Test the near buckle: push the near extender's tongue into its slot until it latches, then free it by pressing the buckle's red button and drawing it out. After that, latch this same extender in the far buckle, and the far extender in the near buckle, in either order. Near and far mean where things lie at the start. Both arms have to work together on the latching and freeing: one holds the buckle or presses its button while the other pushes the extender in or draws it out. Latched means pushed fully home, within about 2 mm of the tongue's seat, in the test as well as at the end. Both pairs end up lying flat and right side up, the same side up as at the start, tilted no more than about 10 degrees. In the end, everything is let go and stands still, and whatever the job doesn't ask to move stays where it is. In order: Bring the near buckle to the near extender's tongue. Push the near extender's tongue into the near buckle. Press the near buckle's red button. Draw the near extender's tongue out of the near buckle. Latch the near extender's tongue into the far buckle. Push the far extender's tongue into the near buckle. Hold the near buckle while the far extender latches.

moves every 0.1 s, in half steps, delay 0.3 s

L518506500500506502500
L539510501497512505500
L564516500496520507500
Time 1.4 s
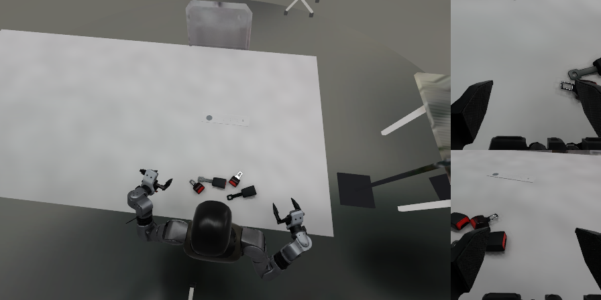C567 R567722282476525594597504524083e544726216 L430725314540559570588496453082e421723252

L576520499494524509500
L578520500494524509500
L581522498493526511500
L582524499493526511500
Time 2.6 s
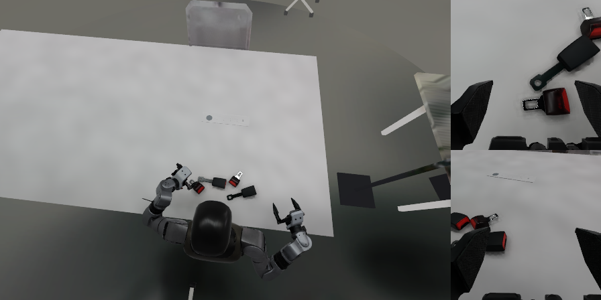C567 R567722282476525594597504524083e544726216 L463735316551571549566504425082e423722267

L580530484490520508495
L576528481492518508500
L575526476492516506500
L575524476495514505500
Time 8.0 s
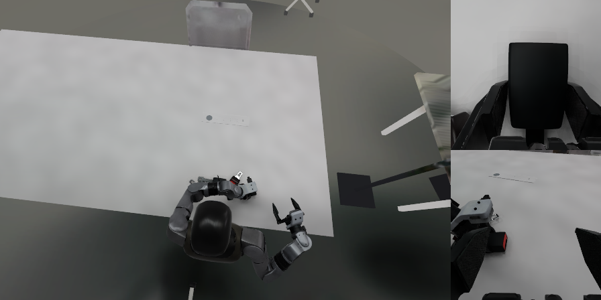C567 R566722282476525594597504524083e544725215 L535763301554583514526500403049e469717292

L496478499
L494454499
L498430501
L473436502499506496490
L444456503499510498490
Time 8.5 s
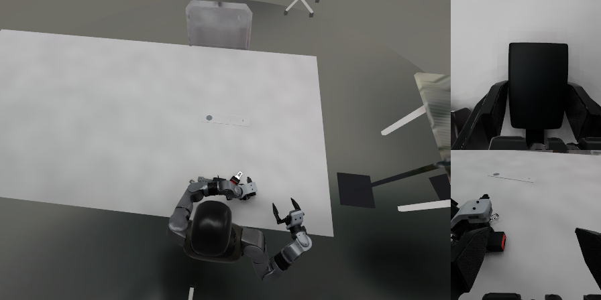C567 R566722282476525594597504524083e544725214 L534762301552584514526500403049e469717292

L448474502500510498490
R487506503499496498500 L450482495499512496490
R472512508495490497500 L444486493497514495490
R461516509493488494500 L428490502499514496490
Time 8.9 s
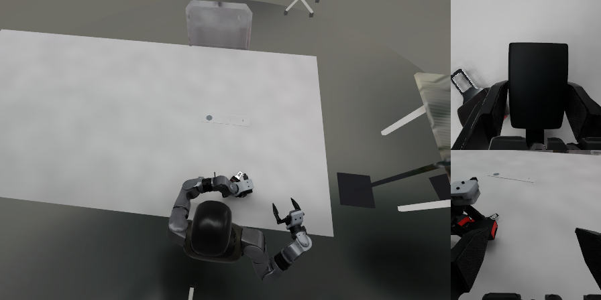C567 R566722282476525594597504524083e544725214 L527754303551585514524502403049e463714295

R448526513492484492500 L430490500499516496490
R434532518490480491500 L434490501501516494490
R426536520488476489500e497496493 L434488501501516494490
R447526514492482492500e502492492 L461490501501512494490
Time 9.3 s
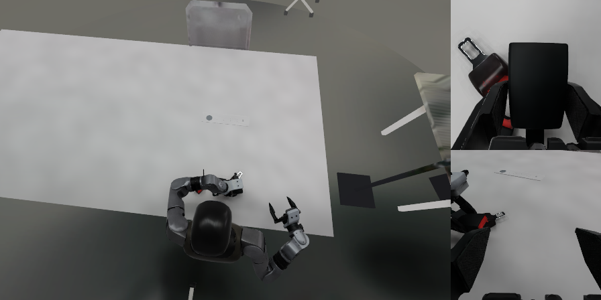C567 R561723284470528591595504530083e544725214 L515753303552585508517499401049e451712295

R445526514492482492500 L461490501501512494490
R439526517492480492500 L450492503501512494490
R424532519488476489500 L428494508503512497490
R445524514492484492500 L458492503503510497490
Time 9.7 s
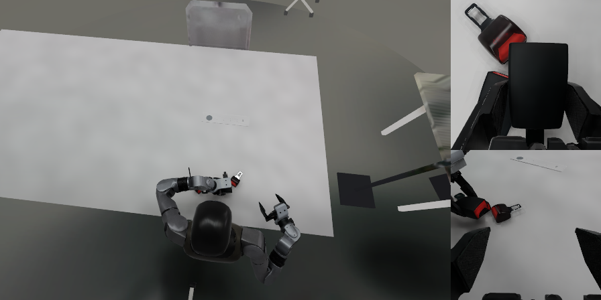C567 R551728287461535585591502541083e543725213 L503753303553585503510498400049e438708293

R445524514491484494494 L460490503503512495490
R439528517491482494494 L447492506501512494490e457486463
R424532519490478491500 L427494514503512497490e449480453
R444524512494484492500e523498518 L457492510503510497490
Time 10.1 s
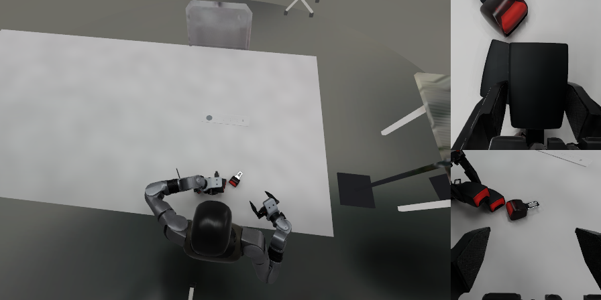C567 R540733289453541578586500551081e545725215 L492753304554584500504498400049e428703288

R442520511495490495500e519500517 L455486516507510496490
R433518513497492497500 L444490512505512497490
R416518516496490499500 L422494517504512499490
R435512507498490501500 L450494511503510497490
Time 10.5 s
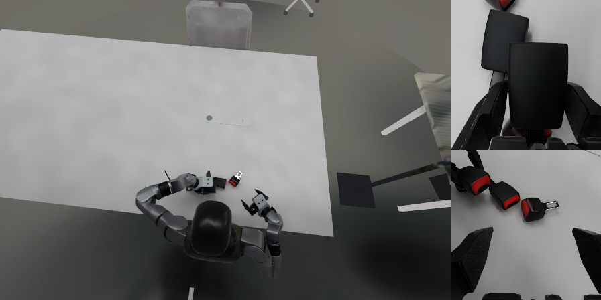C567 R530738292448549570580499560077e550725219 L482753304555583495497496400049e421700281

R429508506499492504500 L448494511503510497490
R425508513500494502500 L438494510502510499490
R411512512498490500500 L421496514504510499490
R434512501495492503500 L443496514504508499490
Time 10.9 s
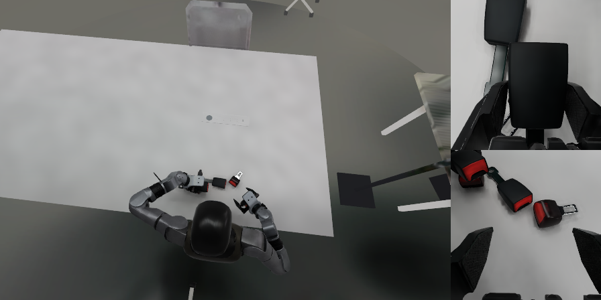C567 R519742295447552567578499563077e557722225 L472752305556583492490497401049e417697276

R434516499496492501500 L444494512504508499490
R429514506498492500500 L433492513502510500490
R417516514499492498500 L415494513502510500490
R447520506497494493500 L437494514504506501490
